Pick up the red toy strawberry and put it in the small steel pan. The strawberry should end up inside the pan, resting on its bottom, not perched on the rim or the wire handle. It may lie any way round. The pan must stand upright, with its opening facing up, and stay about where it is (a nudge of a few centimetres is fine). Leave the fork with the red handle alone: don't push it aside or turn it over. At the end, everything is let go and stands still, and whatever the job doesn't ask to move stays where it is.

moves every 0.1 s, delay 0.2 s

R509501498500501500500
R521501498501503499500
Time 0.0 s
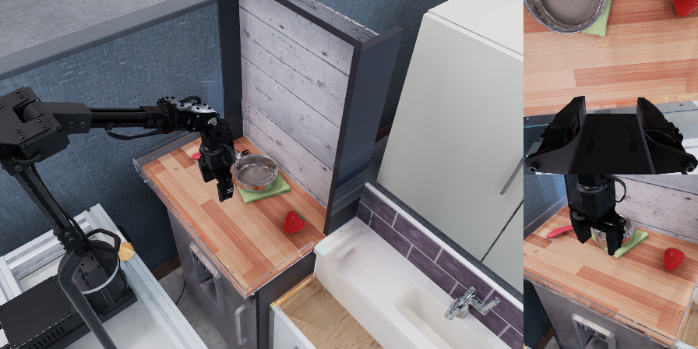C547 R479655384501600499444501583051

R531503496501504500500
R538504493502506500500
R530504493501506500500
R529505493501506501500
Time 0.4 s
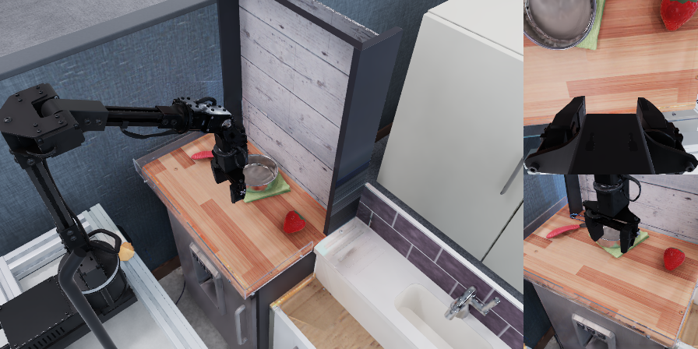C547 R488656383501600499446502584051

R534505494501505500500
R530505494501505500500
R528506493501505501500
R530506494501505500500
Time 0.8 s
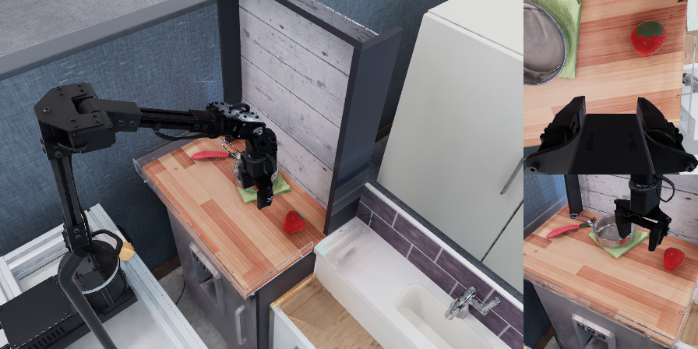C547 R499658381499600498451501587051

R528507493501505500500
R517504495501503500500
R514503496502503500500
R515502497502503499500
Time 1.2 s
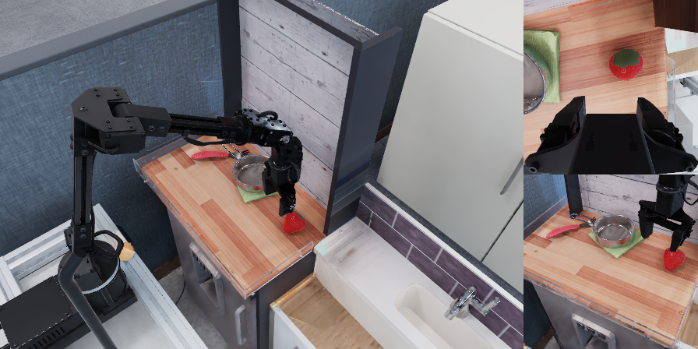C547 R508661380498600498456501590051

R516503496501504499500
R513503496501503500500
R510501496
R506503497501503499500
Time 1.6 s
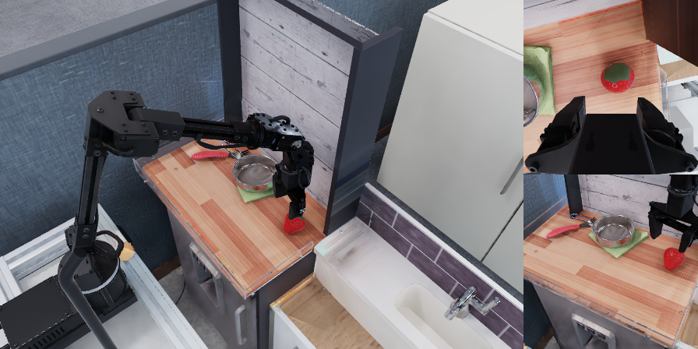C547 R512663380497600498458500591051

R504504498501503499500
R503505498
R503506498
R504504499502502498500
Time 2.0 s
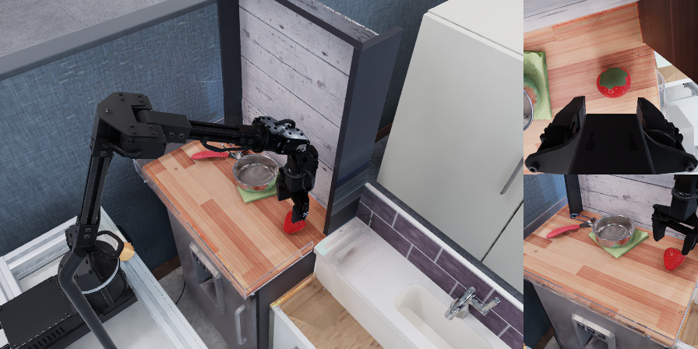C547 R513664379496600498458500591051

R503502498502502499500
R503500498
R503499498
R503500499
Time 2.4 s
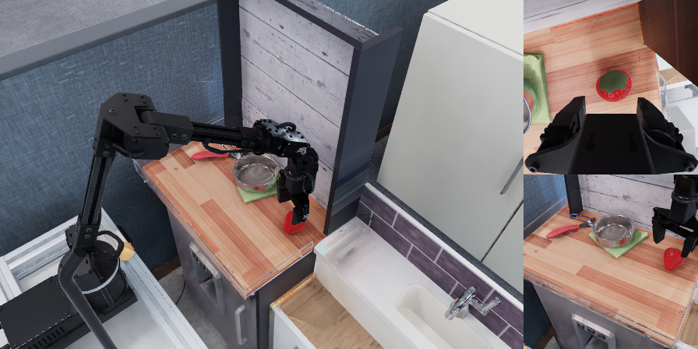C547 R513666379496600498459500591051

R503499499
R503499499
hold
hold
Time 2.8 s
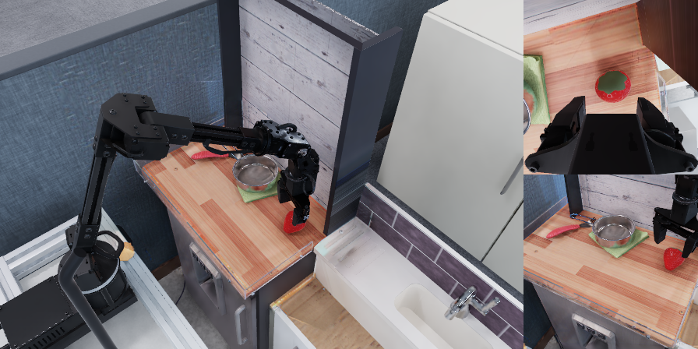C547 R513666379497600499460499591051

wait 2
R501506500
R502511499
R500515499
R499516499
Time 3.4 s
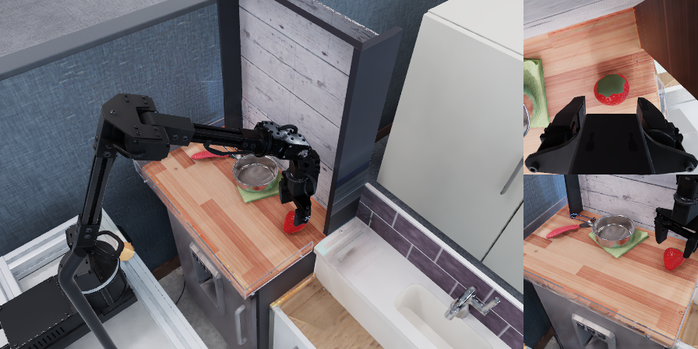C547 R514667379498600500460499592051

R499514499
R499509499
R499507499
R499507500
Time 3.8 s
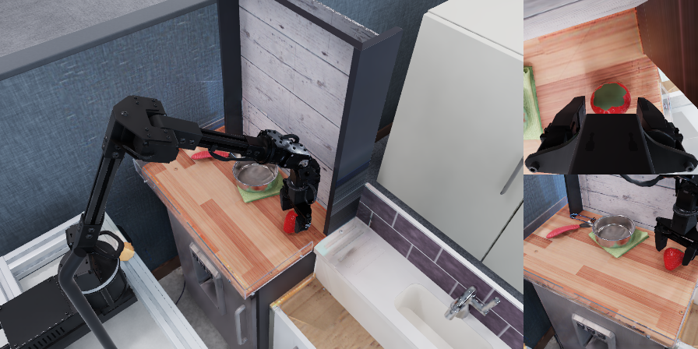C547 R515672379498600500460499592051

R498509499
R498508499
R498506500
R499506500
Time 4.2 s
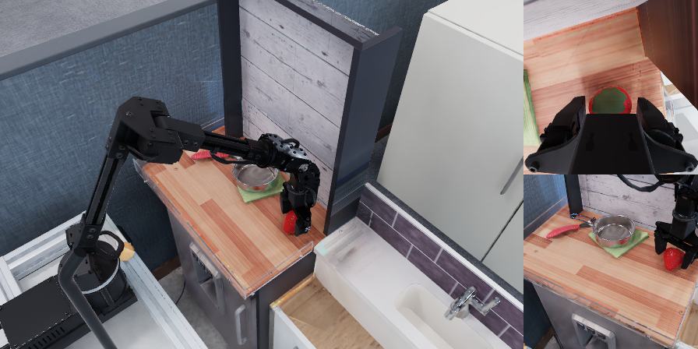C547 R515675379498600500461499592051

R499505500499500500470
R498502499499500500470
R498501499500500501482
R499501500500499501485
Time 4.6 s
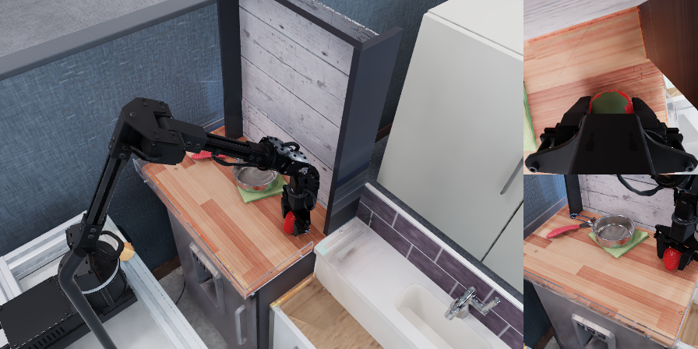C547 R515676379498600500461499592036

R498500500499499500486
R498501500499500501486
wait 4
R498489503
R496478506
R490468519
R485462532
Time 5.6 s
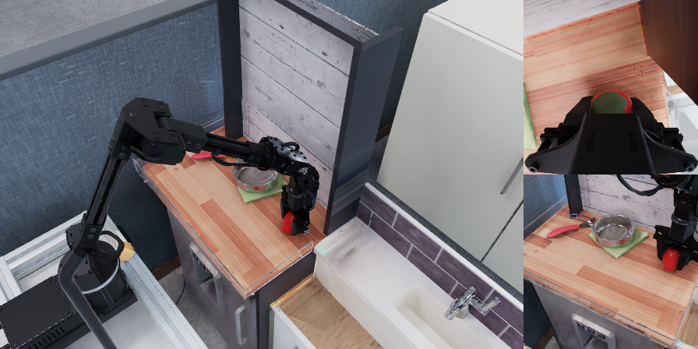C547 R513675378494600498461499592035

R483468540502498497490
R483479539502497497490
R484485534
R483489534
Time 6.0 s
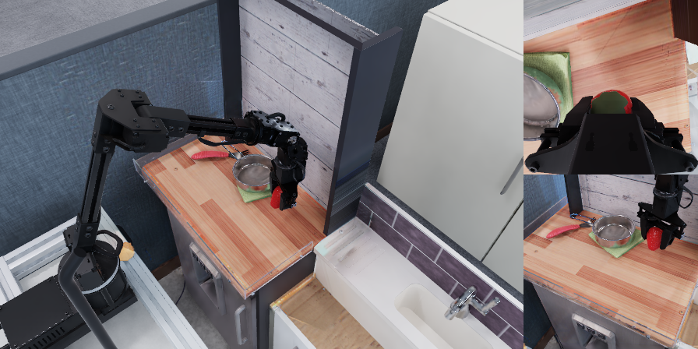C547 R507666389495600499462499593035

R483490535
R484491532
R489493522
R491495518
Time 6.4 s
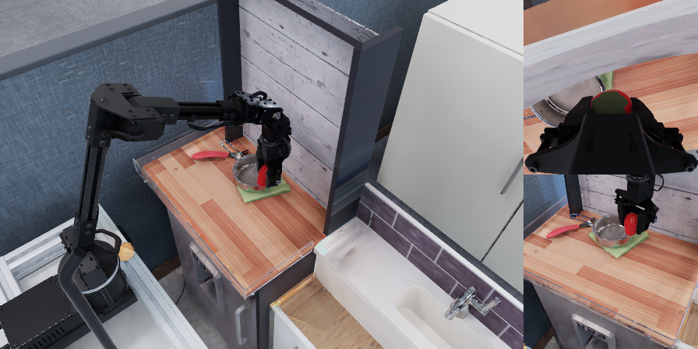C547 R500663401496600499462499593035

R492495517
R492495517
R493496515
R494498512
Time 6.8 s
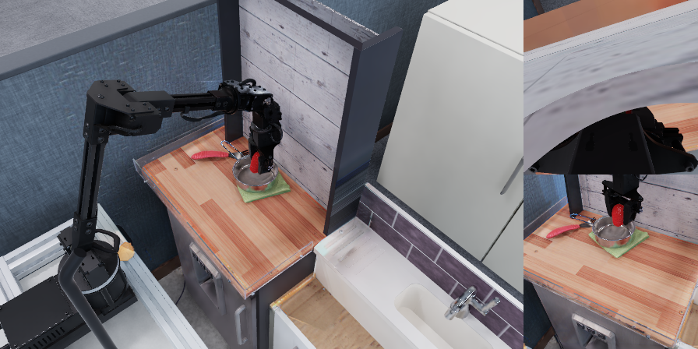C547 R497661407497600500462499592035

R496498507
R498500504
R499503502
R500505501
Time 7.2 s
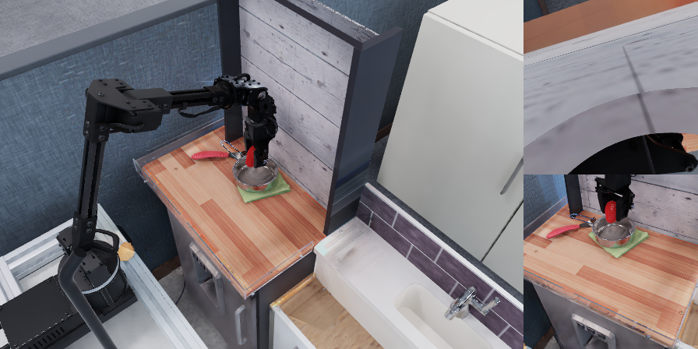C547 R496662410497600500461499592035

R499506501
R499505502
R499502502
hold
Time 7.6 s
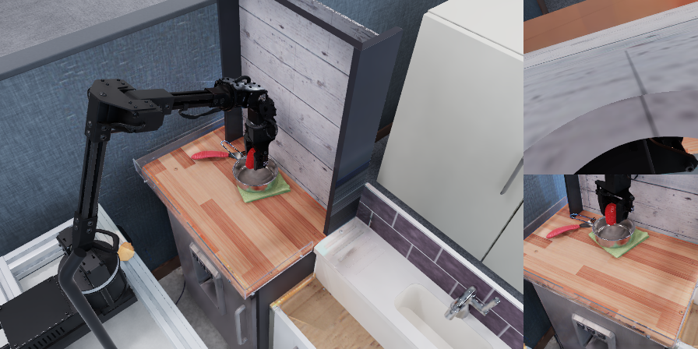C547 R496664409497600500461499592035

R500498502
R500499502
R500499502
hold
hold
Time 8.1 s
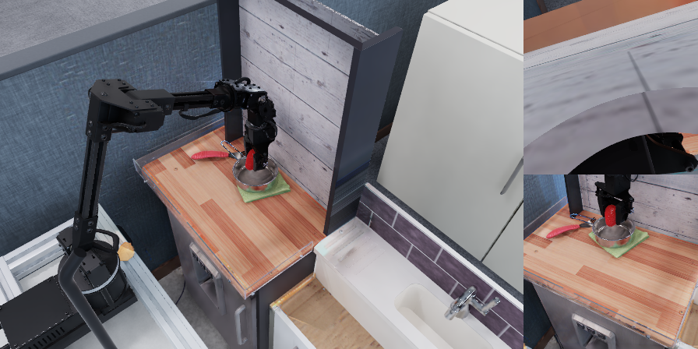C547 R495664410497600500461499592035

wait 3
R500505500
R499511499
R498517499
R498520498
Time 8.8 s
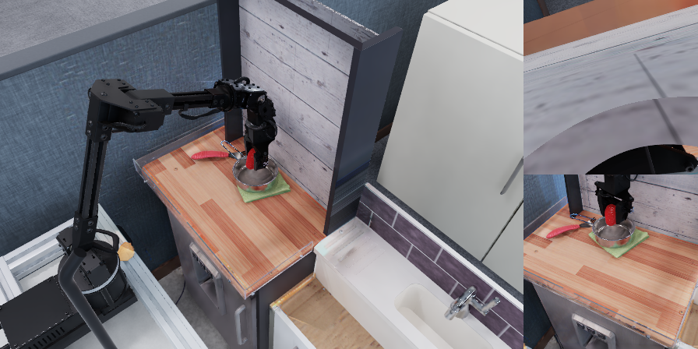C547 R496665410498600501461498592035

R498519498
R498517498
R499511499
R499508499
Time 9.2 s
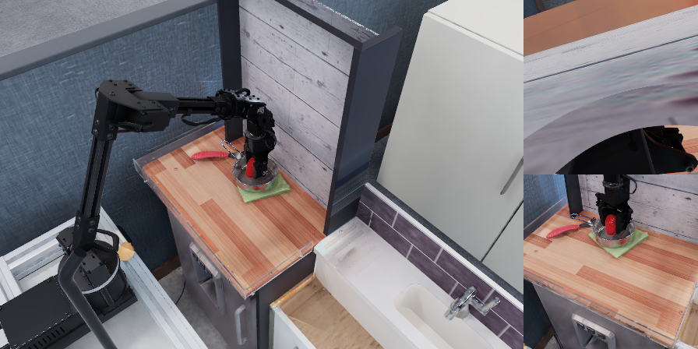C547 R496672410498600501461499592035

R499505499499500500516
R499503499499500500516
R499502499499500501511
R499502499
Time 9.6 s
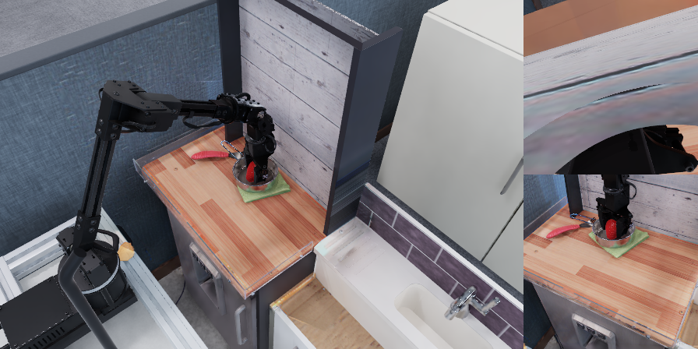C547 R496673410498600500461499592048

R499502499
hold
hold
R500492499
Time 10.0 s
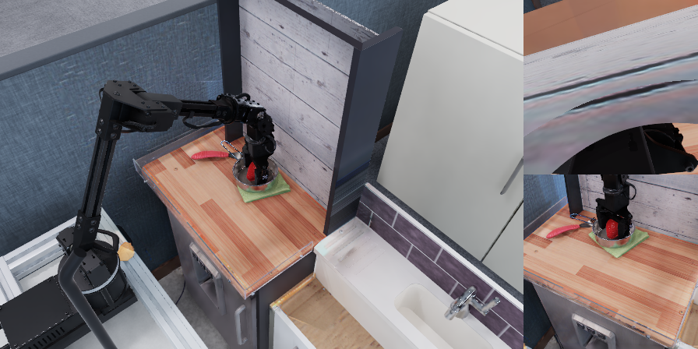C547 R495674410498600500461499592050

R500482500
R500469500
R502457501
R503454503503500498500
R502460502502500498500
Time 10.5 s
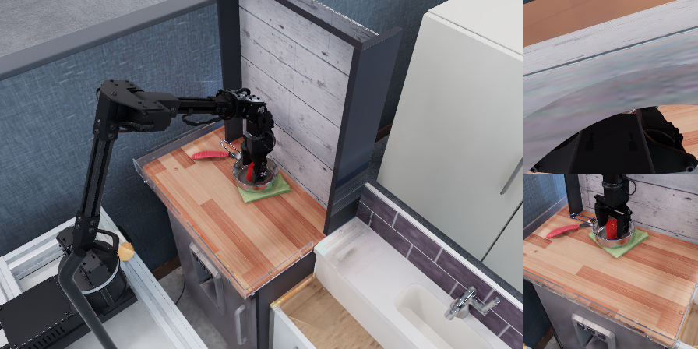C547 R495666409495600497461501592050

R501476501
R502489500
R500496499
R500496500
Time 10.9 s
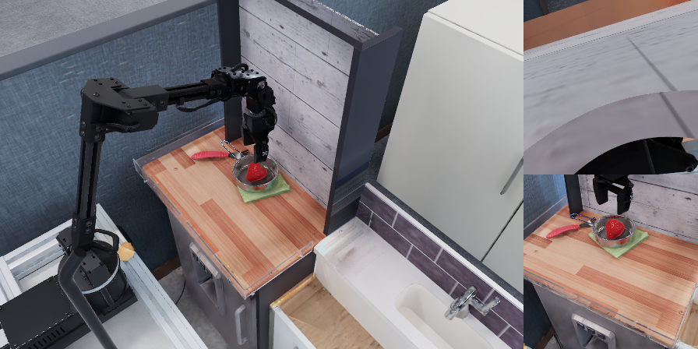C547 R495657410497600498461500592050

R501496499
R500496500
R500496500
R500497500
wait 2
